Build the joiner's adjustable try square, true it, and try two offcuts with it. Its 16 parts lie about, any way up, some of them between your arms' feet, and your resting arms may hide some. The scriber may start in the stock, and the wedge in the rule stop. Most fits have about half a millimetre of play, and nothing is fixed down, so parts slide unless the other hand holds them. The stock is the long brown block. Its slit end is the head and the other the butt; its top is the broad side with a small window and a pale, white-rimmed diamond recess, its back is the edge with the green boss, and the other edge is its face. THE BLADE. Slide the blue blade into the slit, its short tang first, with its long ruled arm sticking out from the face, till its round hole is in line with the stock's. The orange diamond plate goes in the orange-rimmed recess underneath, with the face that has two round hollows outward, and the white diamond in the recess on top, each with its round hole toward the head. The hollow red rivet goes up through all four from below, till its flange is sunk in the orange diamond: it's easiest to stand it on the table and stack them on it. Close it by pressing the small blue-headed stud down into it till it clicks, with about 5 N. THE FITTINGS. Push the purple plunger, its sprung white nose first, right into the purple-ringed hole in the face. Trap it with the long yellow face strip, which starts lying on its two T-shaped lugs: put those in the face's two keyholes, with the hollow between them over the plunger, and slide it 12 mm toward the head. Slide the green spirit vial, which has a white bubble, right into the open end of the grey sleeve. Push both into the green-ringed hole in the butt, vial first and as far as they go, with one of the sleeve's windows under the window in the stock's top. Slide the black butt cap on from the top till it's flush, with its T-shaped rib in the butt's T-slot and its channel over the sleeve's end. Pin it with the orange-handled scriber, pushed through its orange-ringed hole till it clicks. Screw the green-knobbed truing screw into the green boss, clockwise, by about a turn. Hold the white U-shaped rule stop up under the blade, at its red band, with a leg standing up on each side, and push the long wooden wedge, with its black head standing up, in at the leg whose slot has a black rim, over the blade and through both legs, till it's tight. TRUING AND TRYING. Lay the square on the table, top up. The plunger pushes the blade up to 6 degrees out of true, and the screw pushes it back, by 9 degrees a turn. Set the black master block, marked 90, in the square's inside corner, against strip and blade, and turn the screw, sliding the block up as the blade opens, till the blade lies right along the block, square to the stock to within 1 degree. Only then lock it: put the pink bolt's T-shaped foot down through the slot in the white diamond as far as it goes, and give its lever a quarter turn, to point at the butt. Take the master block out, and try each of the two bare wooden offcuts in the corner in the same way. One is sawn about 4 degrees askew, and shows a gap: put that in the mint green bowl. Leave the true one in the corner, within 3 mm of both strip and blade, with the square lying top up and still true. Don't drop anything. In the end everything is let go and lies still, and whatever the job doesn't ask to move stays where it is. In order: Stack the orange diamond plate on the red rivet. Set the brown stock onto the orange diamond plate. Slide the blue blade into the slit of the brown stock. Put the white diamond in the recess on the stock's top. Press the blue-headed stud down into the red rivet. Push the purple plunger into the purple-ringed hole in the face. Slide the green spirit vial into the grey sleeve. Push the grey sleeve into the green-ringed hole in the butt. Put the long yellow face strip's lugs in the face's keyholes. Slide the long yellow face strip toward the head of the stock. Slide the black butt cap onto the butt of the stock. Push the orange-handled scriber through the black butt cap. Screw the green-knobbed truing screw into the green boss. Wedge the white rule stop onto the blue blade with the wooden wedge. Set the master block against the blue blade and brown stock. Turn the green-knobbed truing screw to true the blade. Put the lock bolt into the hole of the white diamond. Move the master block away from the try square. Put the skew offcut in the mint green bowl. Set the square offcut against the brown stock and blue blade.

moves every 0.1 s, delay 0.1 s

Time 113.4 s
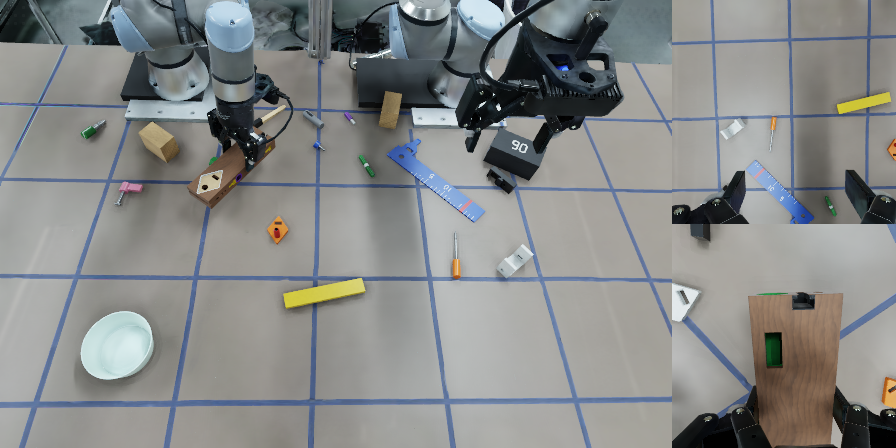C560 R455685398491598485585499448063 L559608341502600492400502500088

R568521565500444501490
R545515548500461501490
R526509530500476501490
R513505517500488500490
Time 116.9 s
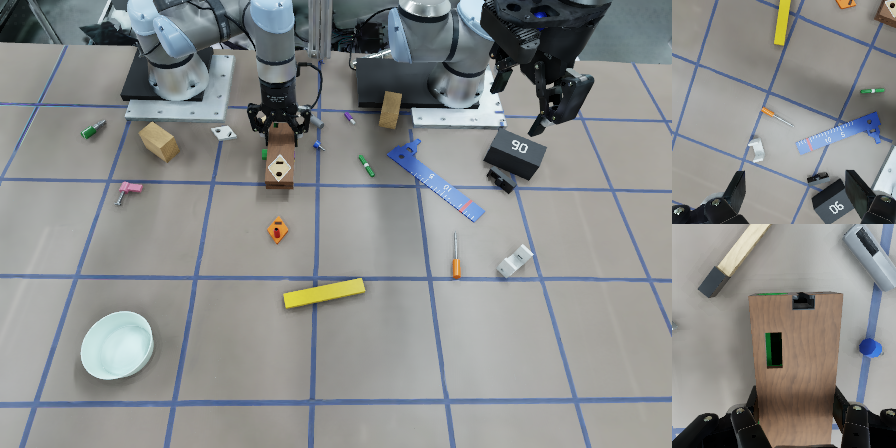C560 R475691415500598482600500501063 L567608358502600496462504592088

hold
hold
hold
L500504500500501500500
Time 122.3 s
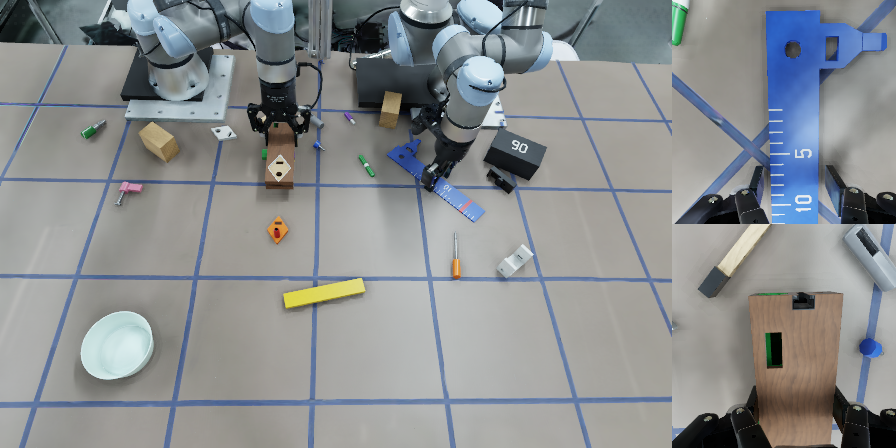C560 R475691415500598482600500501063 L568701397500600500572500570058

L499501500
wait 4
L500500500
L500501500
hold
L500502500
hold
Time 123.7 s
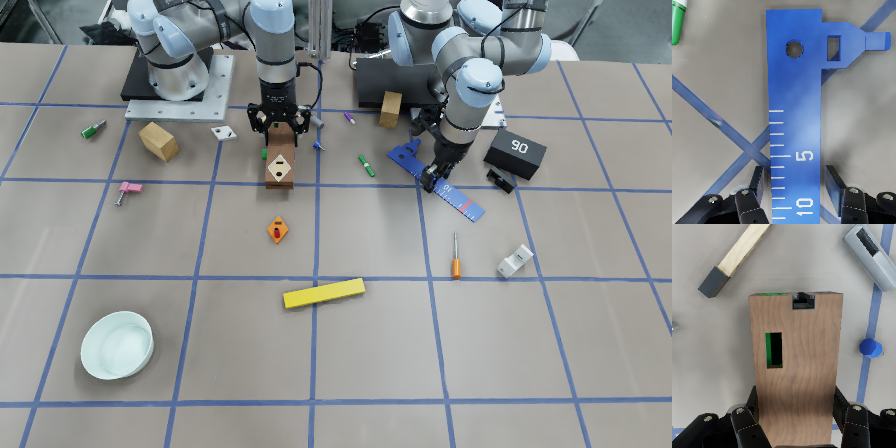C560 R475691415500598482600500501063 L568702397500600500572500570058

hold
L500502500
L500500500
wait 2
L500499500
L500498499
L501497499
L501496499
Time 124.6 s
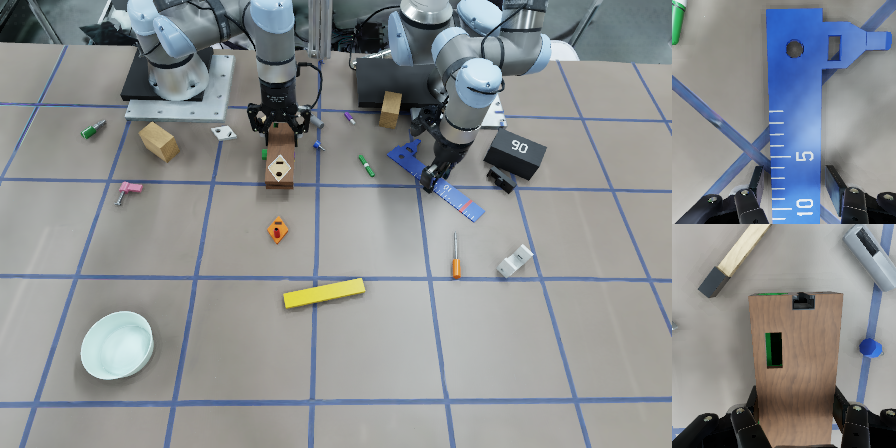C560 R475691415500598482600500501063 L568702397500600500572500570058

L501496498
L501497498
L501498498
L501499498
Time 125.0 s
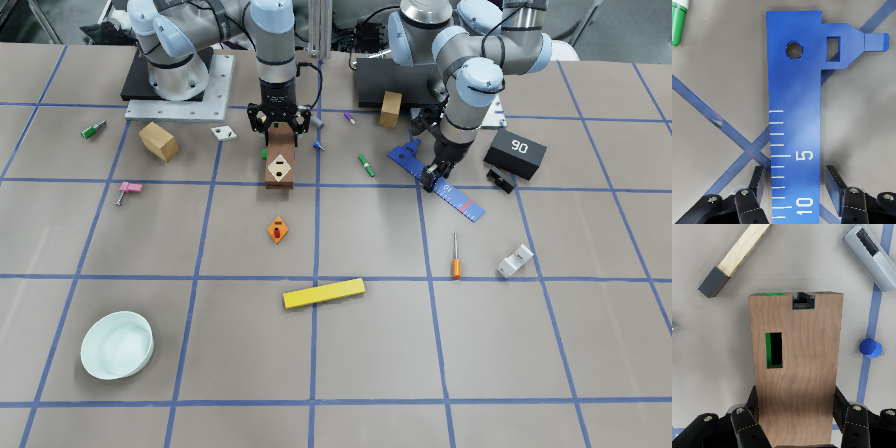C560 R475691415500598482600500501063 L568701397500600500572500570058

hold
hold
hold
hold
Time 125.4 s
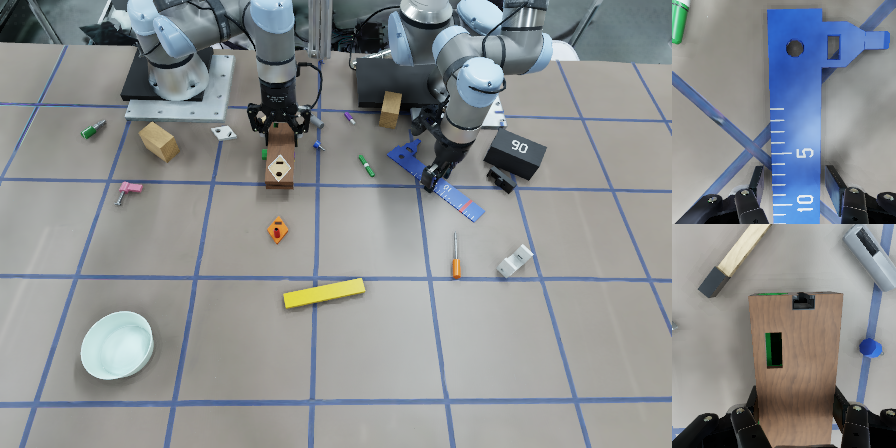C560 R475691415500598482600500501063 L568701396500600500572500570058

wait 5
L500500502
L499499503
L499499504
L499499503
L499499503
L500500502
hold
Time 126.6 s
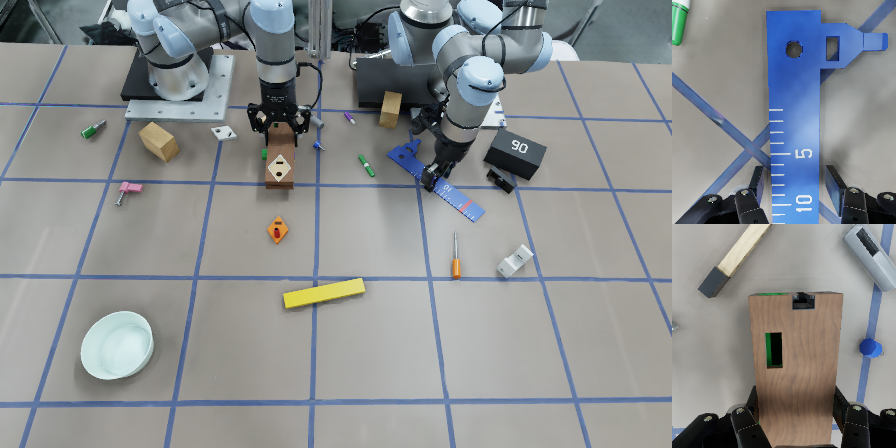C560 R475691415500598482600500501063 L568701397500600500572500570058

hold
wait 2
L500500500500500500460
L500500500500500500460
L500500500500500500460
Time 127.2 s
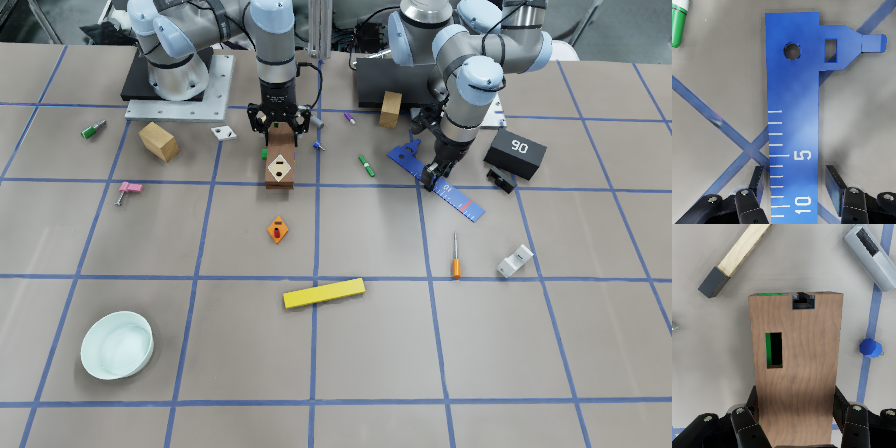C560 R475691415500598482600500501063 L568701397500600500572500570058

hold
L500500500500500500460
L500500500500500500460
L500500500500500500460
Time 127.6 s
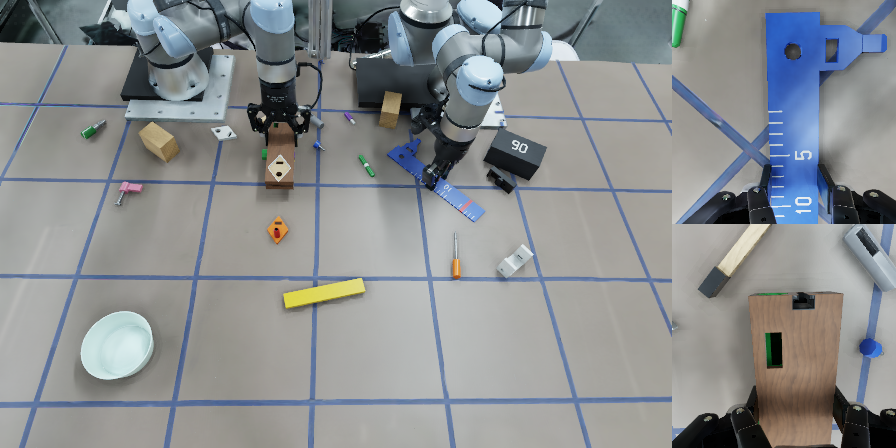C560 R475691415500598482600500501063 L568701397500600500572500570044

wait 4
L500480500
L500460500
L500441499
L500428499
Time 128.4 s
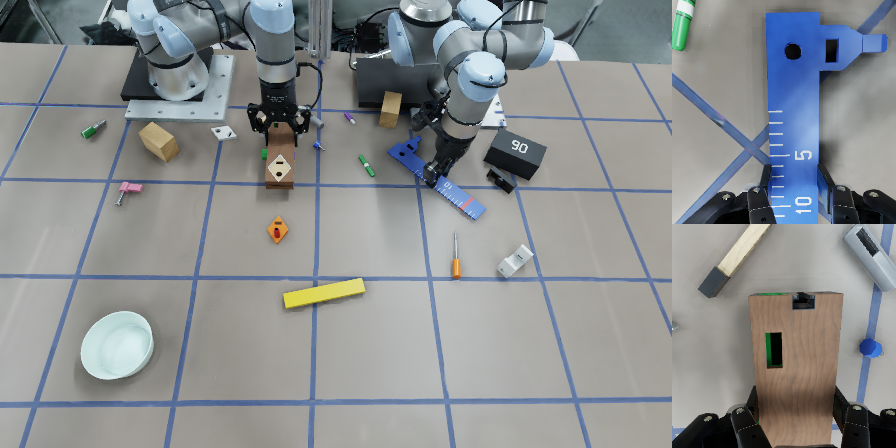C560 R475691415500598482600500501063 L568697397500600500572500570044

L500441499
L500458500
L500475500
L500487500
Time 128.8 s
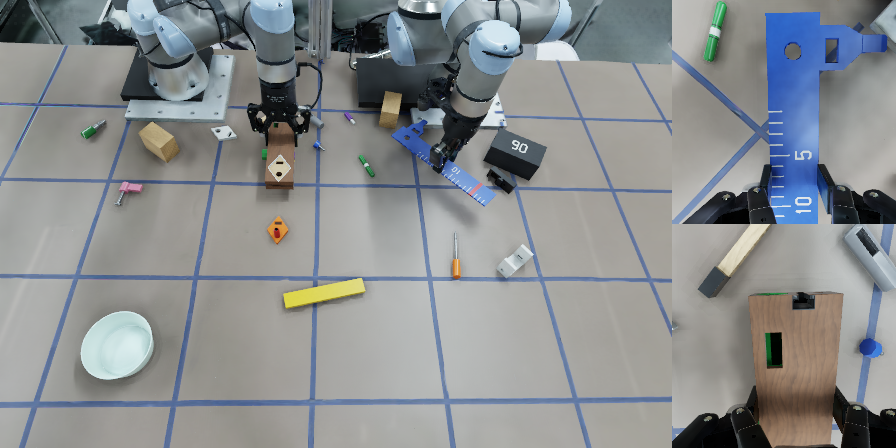C560 R475691415500598482600500501063 L568683397500600500572500570044

L500493499
L500497499
L500498499
hold
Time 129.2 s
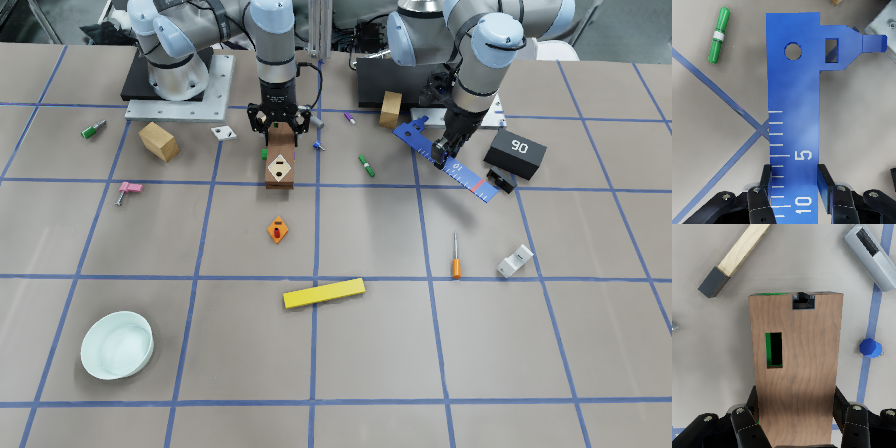C560 R475691415500598482600500501063 L568681397500600500572500570044

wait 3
L499501499
L496499496500498500490
L492497491500496500490
L487495484499492500490
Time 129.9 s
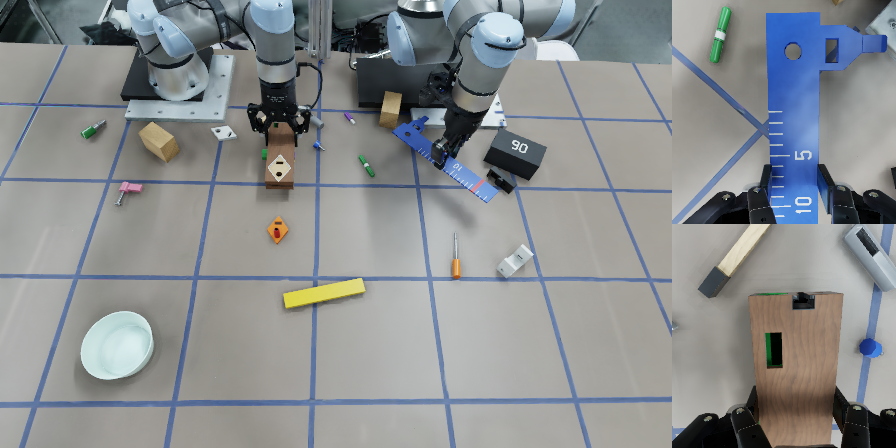C560 R475691415500598482600500501063 L568681397500600500572500570044

L481492477499489500490
L475491471499486500490
L468490466500483500490
L461490462500480500490
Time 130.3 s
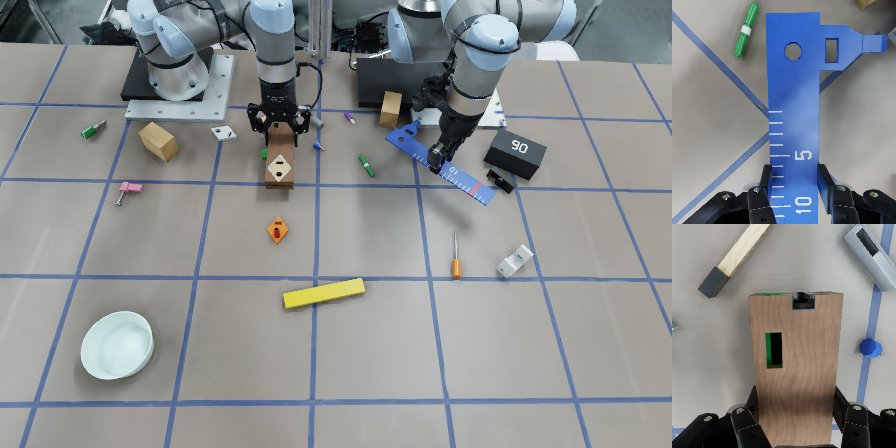C560 R475691415500598482600500501063 L563679392500600499565500576044

L453490459500478500490
L446492457500476500490
L439494457500475500490
L433496458500474500490
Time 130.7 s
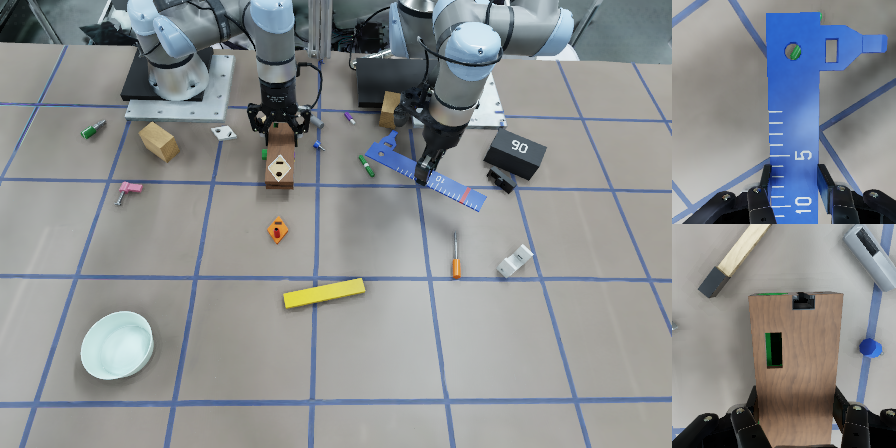C560 R475691415500598482600500501063 L551676381500600499549501587044

L428499461500474500490
L424501465500474501490
L421504469500475501490
L421506474500476501490
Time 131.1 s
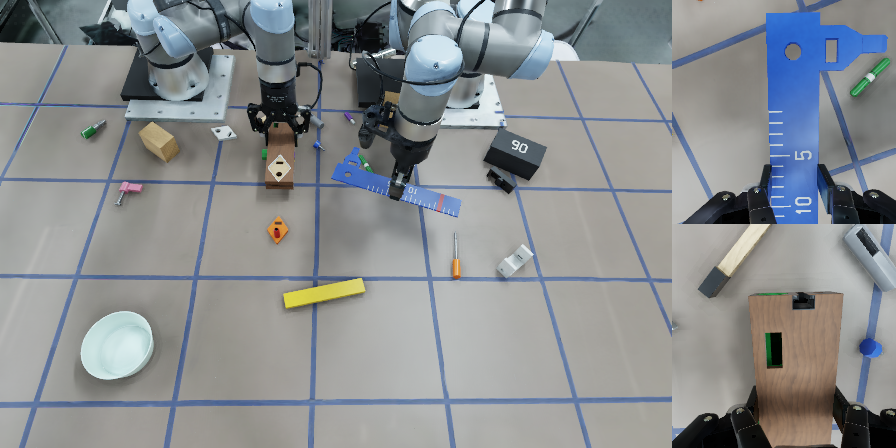C560 R475691415500598482600500501063 L536676372501600499531501595044

L422508478500477500490
L426509483500479500490
L432509487500481500490
L441509491501484500490
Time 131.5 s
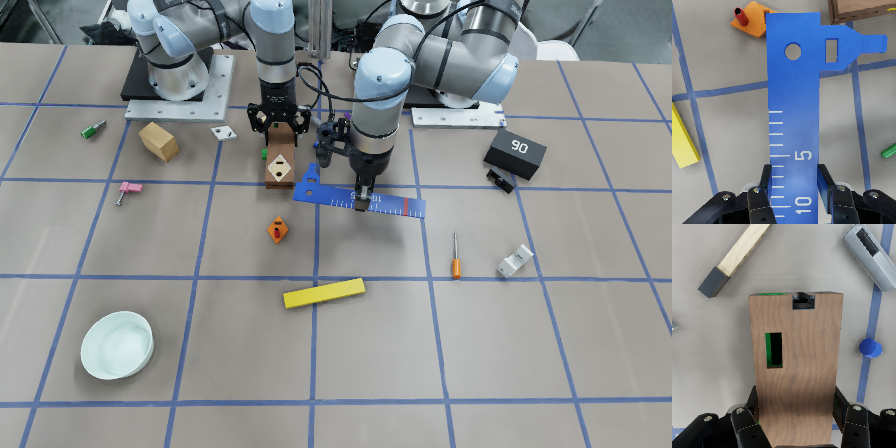C560 R475691415500598482600500501063 L515678366500600499510501599044

L452508495501487500490
L465506497501491500490
L478504499500494500490
L487503500500496500490
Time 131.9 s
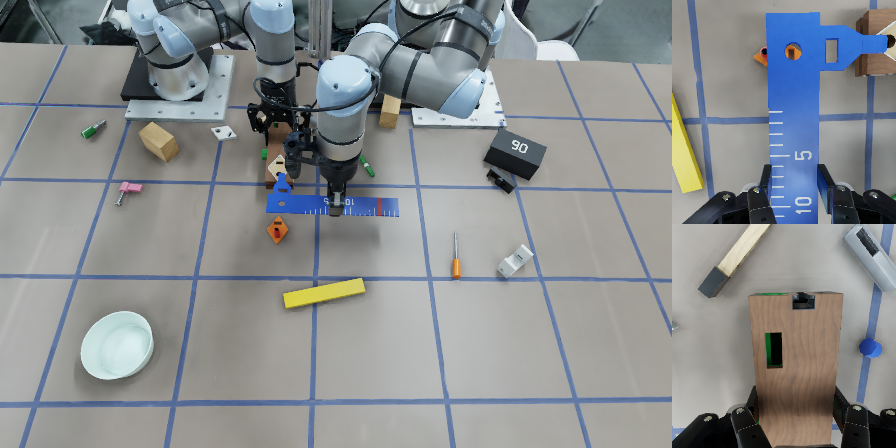C560 R475691415500598482600500501063 L504680365500600499500501600044

L494502500
L497501500
hold
hold
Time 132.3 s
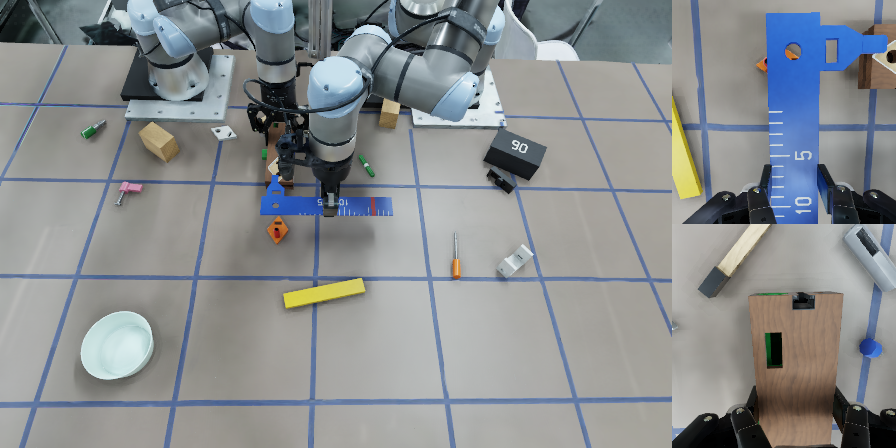C560 R475691415500598482600500501063 L503680365500600499498501600044

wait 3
L500510498
L500530495
L500540494501501500490
L501537496
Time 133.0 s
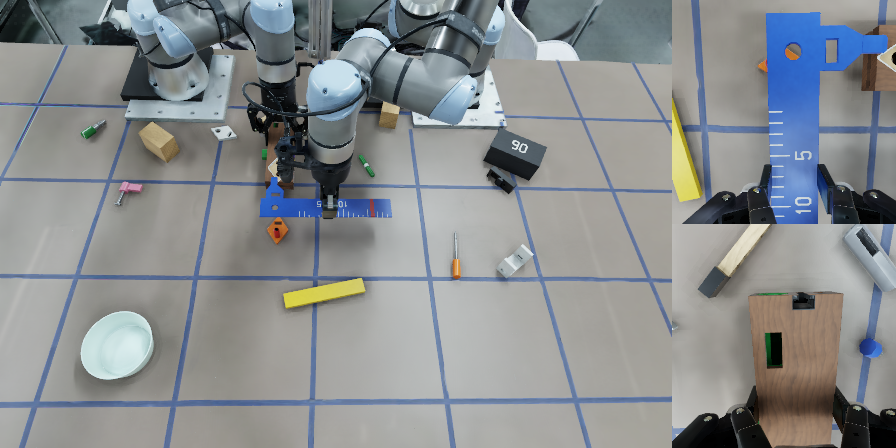C560 R475691415500598482600500501063 L502684364500600499498501600044

L501527497
L501516499
L501508500
L501504501
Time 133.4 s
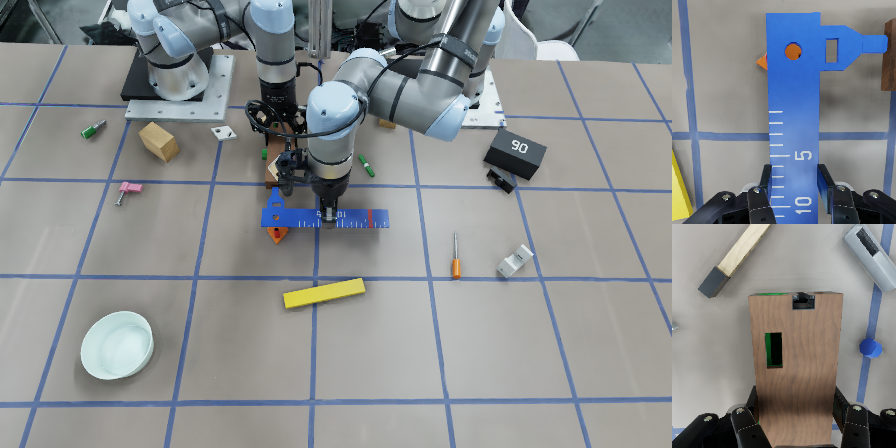C560 R475691415500598482600500501063 L502690363501600500499500600044

L501502501
hold
hold
hold
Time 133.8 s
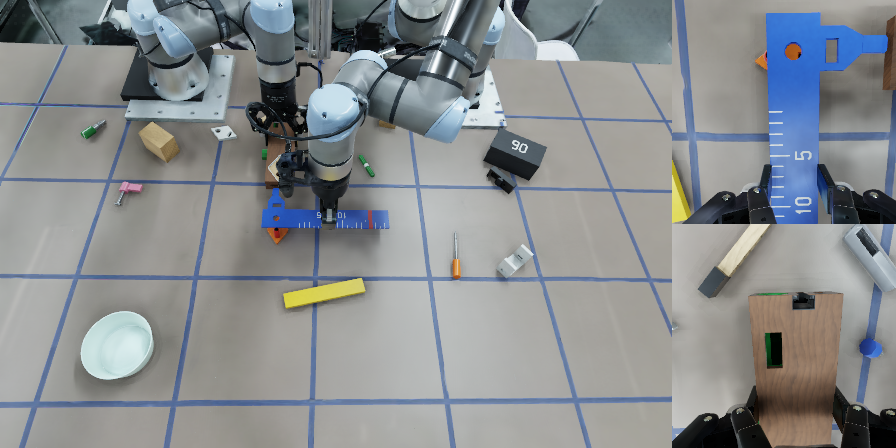C560 R475691415500598482600500501063 L503691364501600500499500600044

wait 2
L500500501
L500500502
L500500503
L499499503
L499499503
L499498503
L499499503
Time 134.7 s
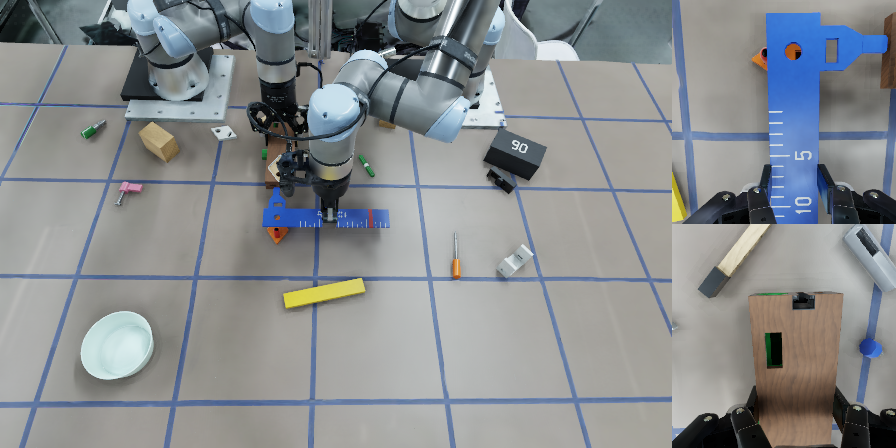C560 R475691415500598482600500501063 L503691365501600501499499600044

L499499503
L499499503
L499499504
L499498504
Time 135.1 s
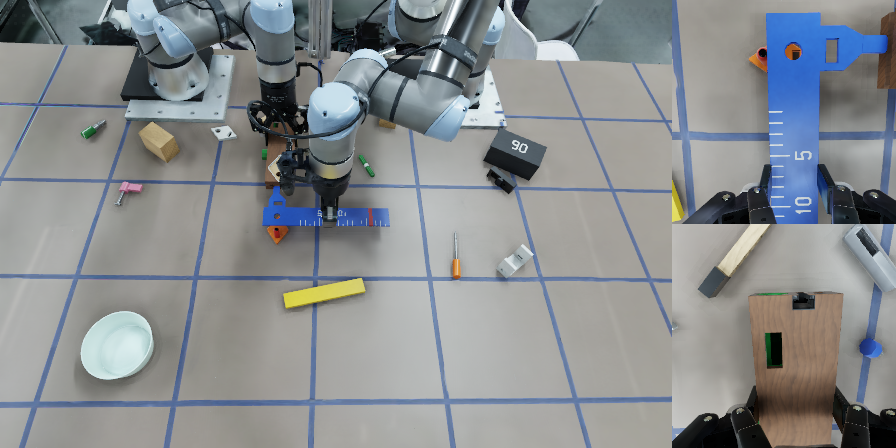C560 R475691415500598482600500501063 L503691365501600501499499600044

L499498503
L499498503
L499499503
L499499503
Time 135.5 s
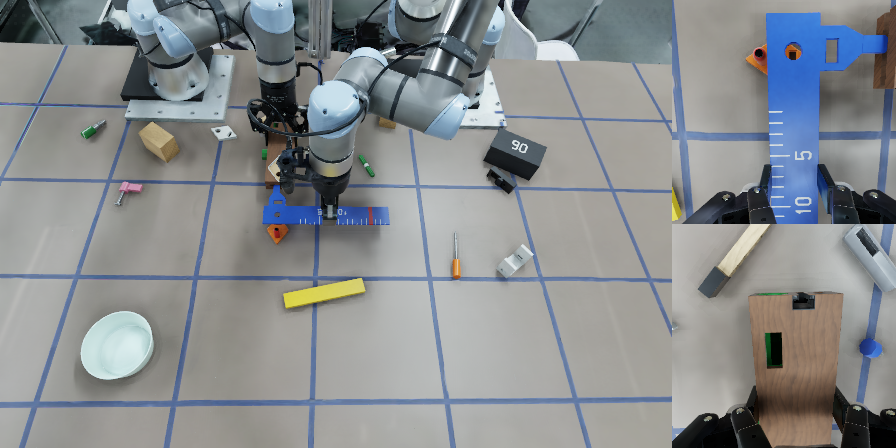C560 R475691415500598482600500501063 L503691366501600501499499600044

L499499504
L499499504
L499499503
L499499502
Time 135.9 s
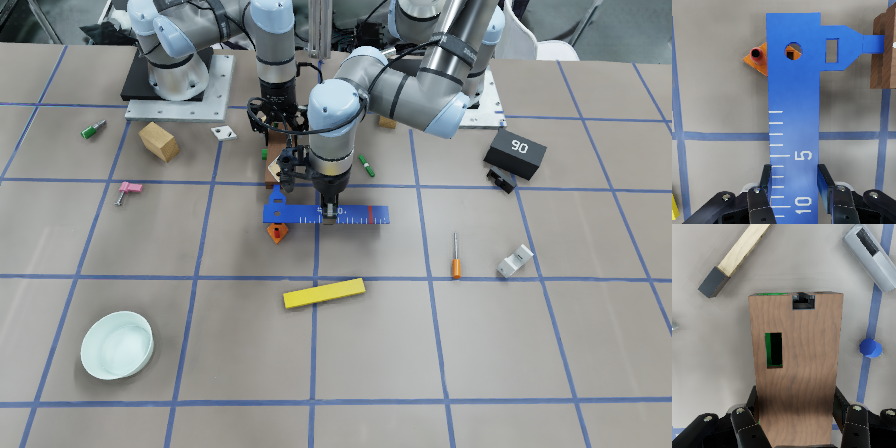C560 R475691415500598482600500501063 L503691367501600500499500600044

L499499501
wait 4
L500500504
L500500507
L500500511
L500500513
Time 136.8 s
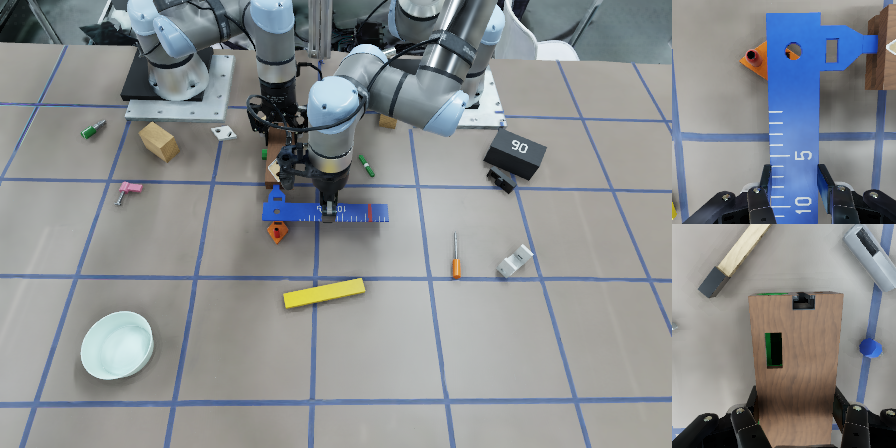C560 R475691415500598482600500501063 L503690368500600500499500600044

L500500514
L500500515
L500500515
L500500515
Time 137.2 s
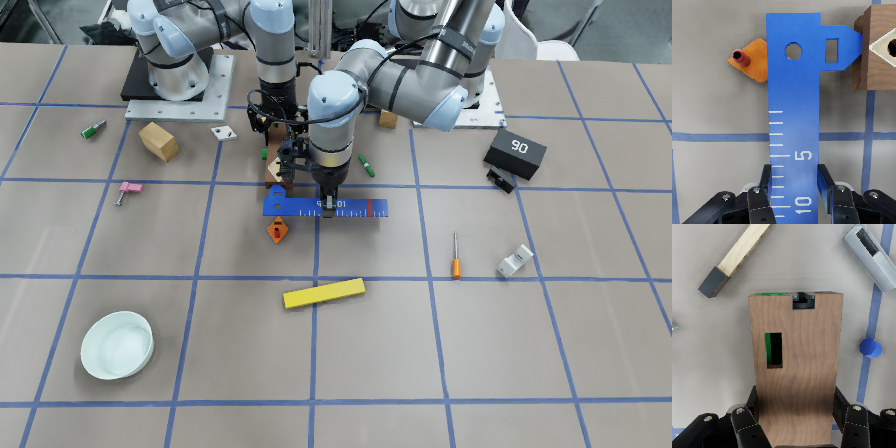C560 R475691415500598482600500501063 L503690372500600500499500600044

L500500515
L500501515
L500501515
L500501515
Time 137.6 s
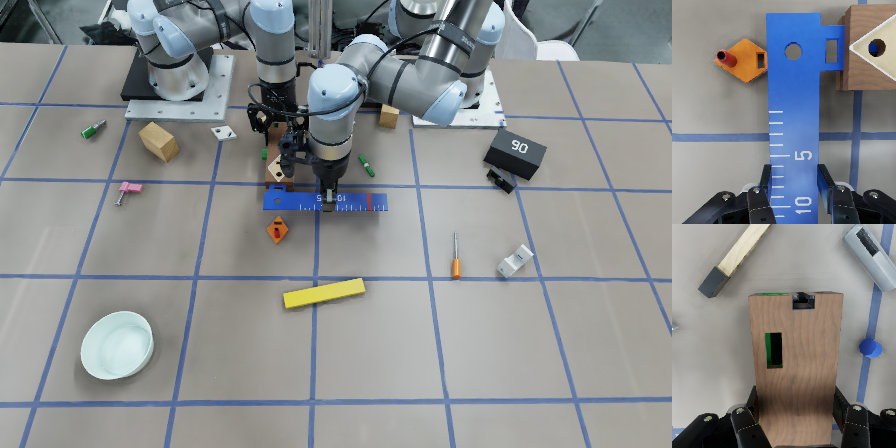C560 R475691415500598482600500501063 L503690376500600500499500600044

L500500515
L500500515
L500500511
L500500511
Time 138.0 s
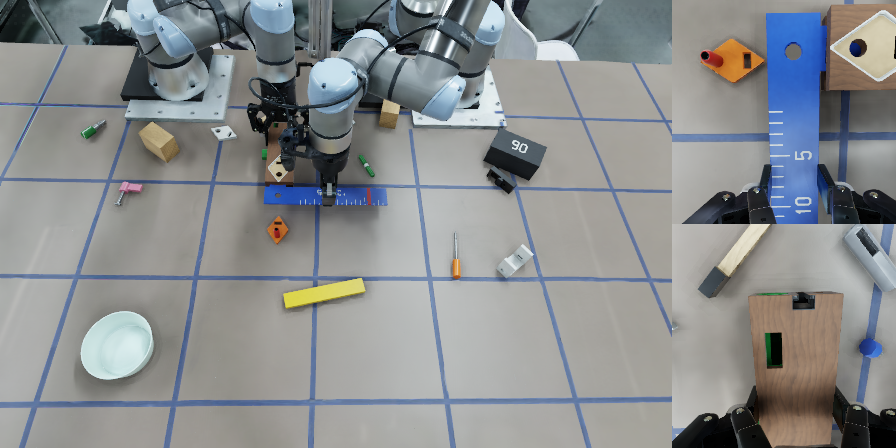C560 R475691415500598482600500501063 L503690379500600500499500600044

L500500510
L500501509
L500501509
L500501509
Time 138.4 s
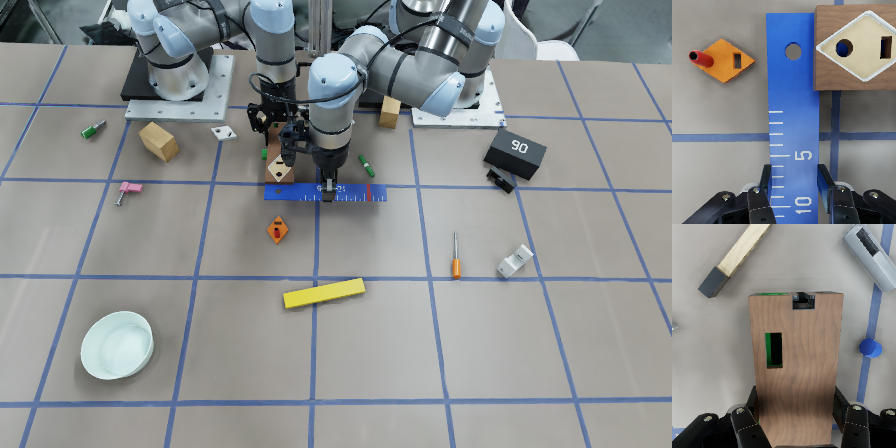C560 R475691415500598482600500501063 L503690381500600500499500600044

L500500508
L500500508
L500500507
L500500506
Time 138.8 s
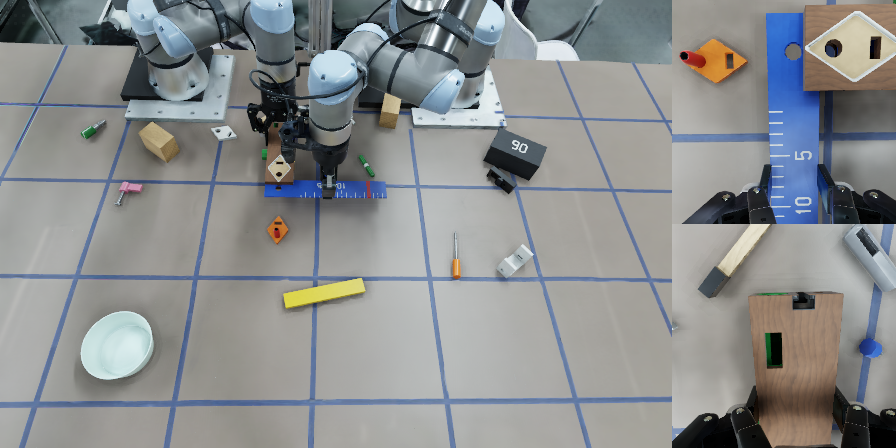C560 R475691415500598482600500501063 L502690383500600500499500600044

L500500506
L500501505
L500501505
L500501504
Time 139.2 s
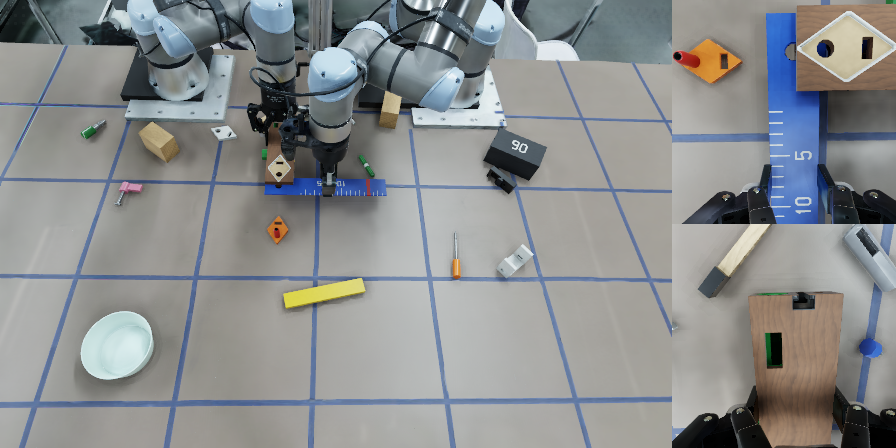C560 R475691415500598482600500501063 L502690385500600500499500600044

L500500504
L500500503
L500500504
L500500504
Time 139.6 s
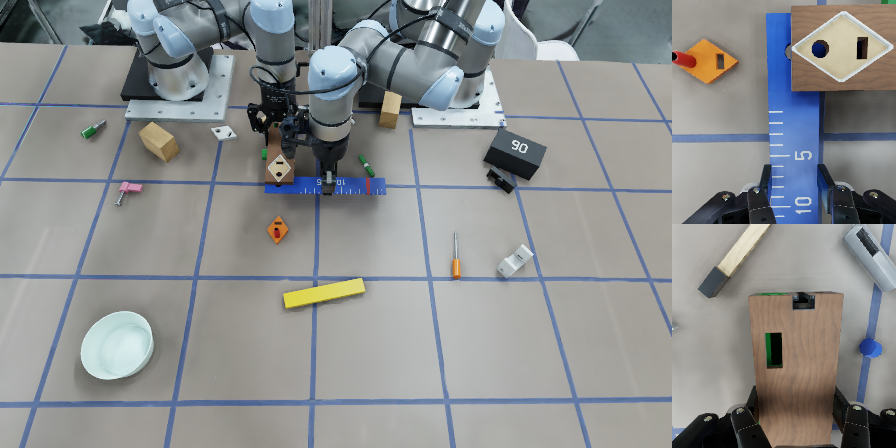C560 R475691415500598482600500501063 L502690386500600500499500600044

L500501504
L500501504
L500501504
L500500504
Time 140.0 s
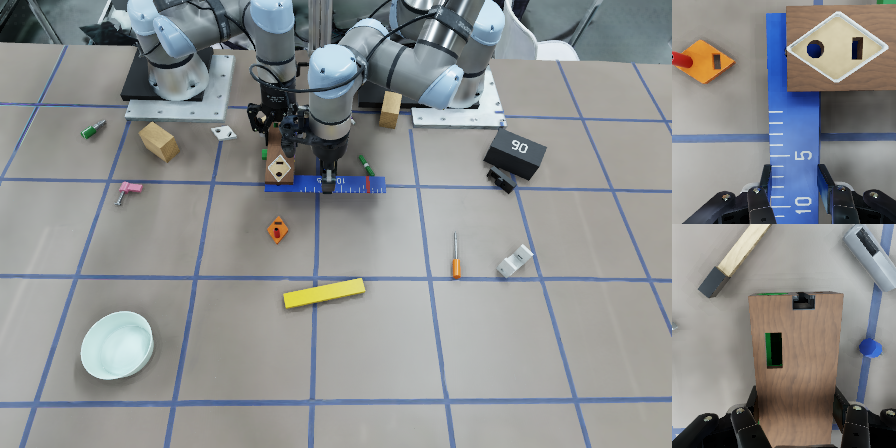C560 R475691415500598482600500501063 L502690387500600500499500600044

L500500503
L500500502
L501500502
L501501501
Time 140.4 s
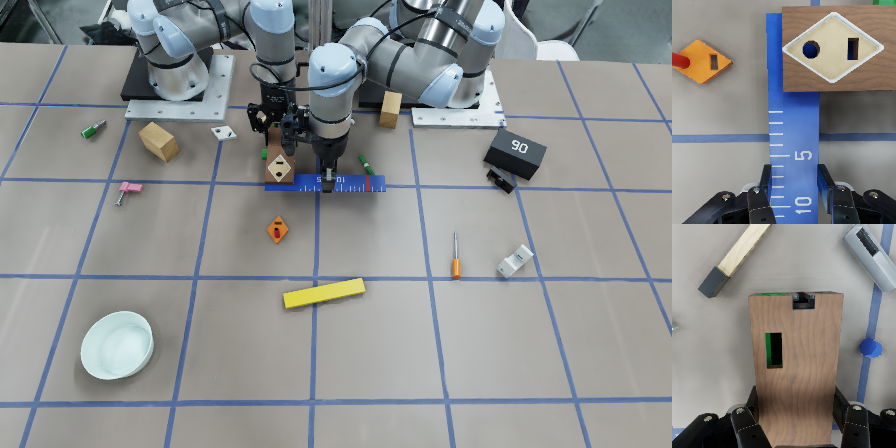C560 R475691415500598482600500501063 L502690388500600500499500600044

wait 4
L500500501
L500500502
L500500503
L500500503
L500499504
L500499504
L500499504
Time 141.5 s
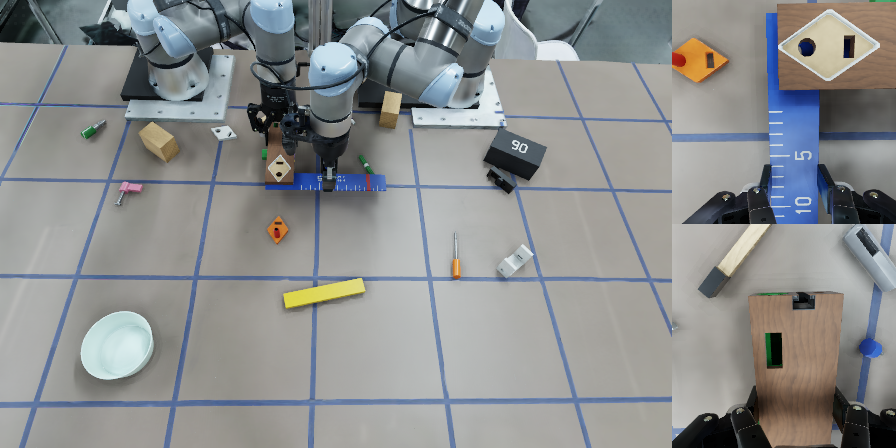C560 R475691415500598482600500501063 L503690388501600500499500600044

L500499504
L500499504
L499499504
L499499504
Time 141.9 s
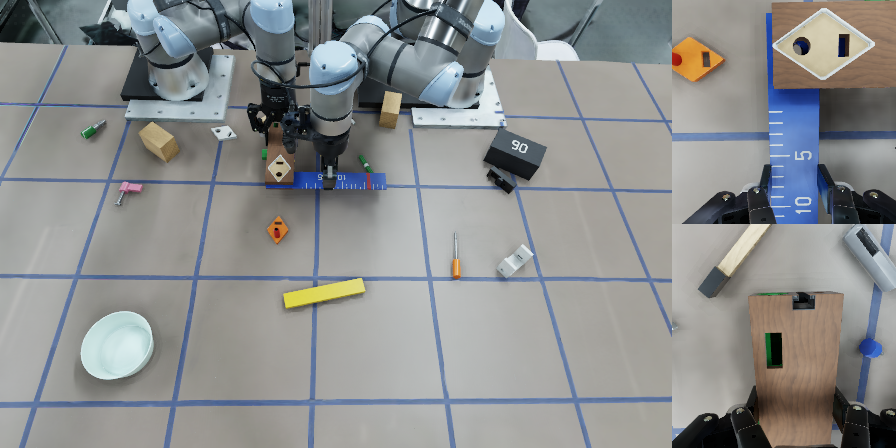C560 R475691415500598482600500501063 L503690389501600500499500600044

L499499504
L499500504
L500500503
hold
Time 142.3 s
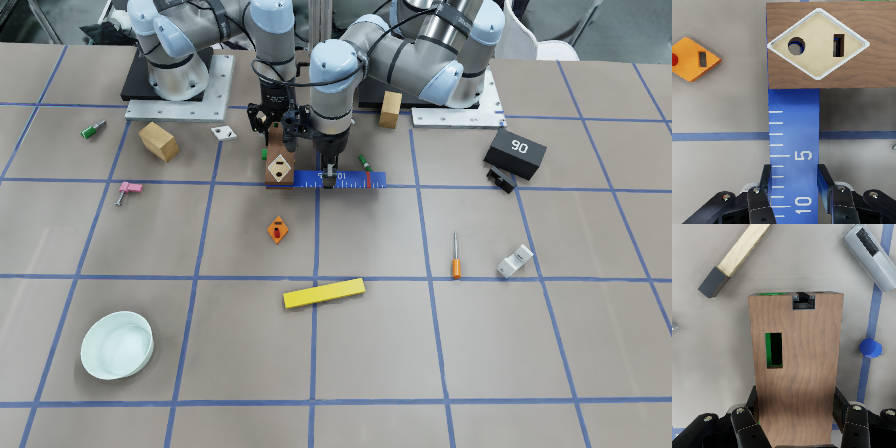C560 R475691415500598482600500501063 L503690390501600500499500600044

hold
hold
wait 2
L499499500500500500520
L499499500500500500520
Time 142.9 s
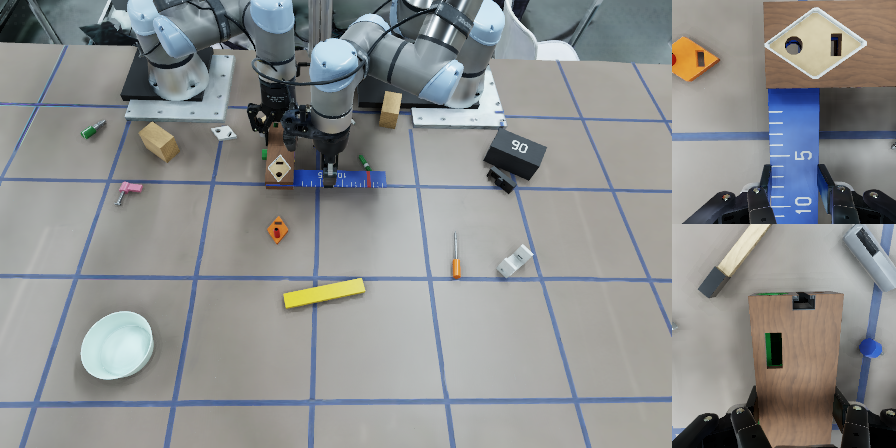C560 R475691415500598482600500501063 L503690391501600500499500600044

L499499500500500500520
L500499499500500500520
L500487499500500500514
L500474499
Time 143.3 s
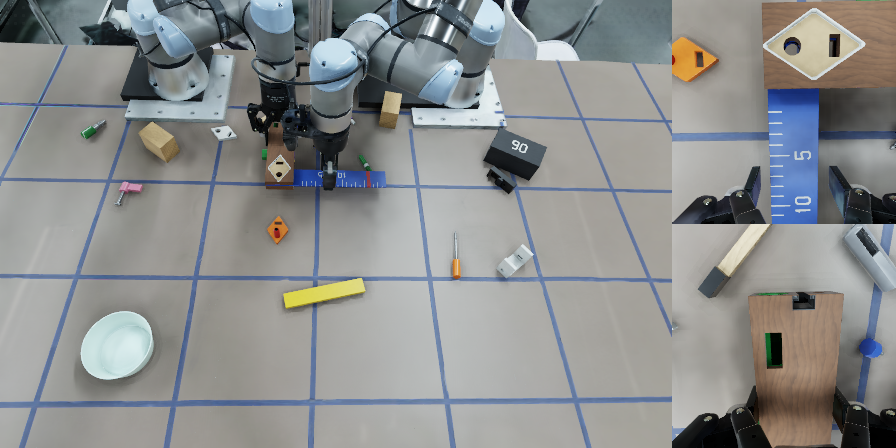C560 R475691415500598482600500501063 L503690391501600500499500600064

L500458499500500500524
L500446499500500500524
L500455500500500500524
L500467500500500500524
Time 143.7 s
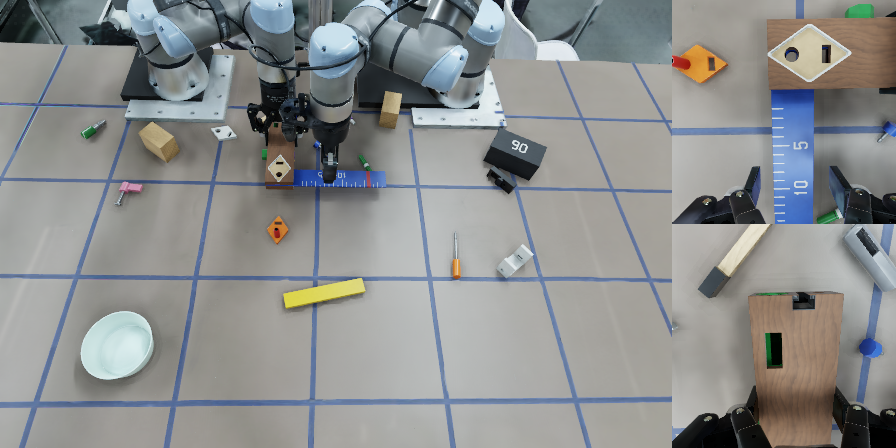C560 R475691415500598482600500501063 L503682391501600500499500600071

L500481500500500500508
L500490500
L500496500
hold
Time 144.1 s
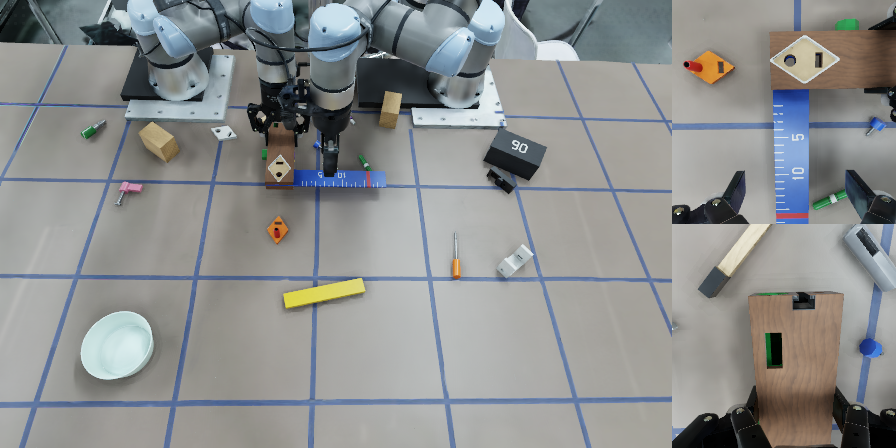C560 R475691415500598482600500501063 L503676391501600500499500600088

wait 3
L500501498500499500500
L499501494501495501500
L498501487504489501500
L497503478507482502500
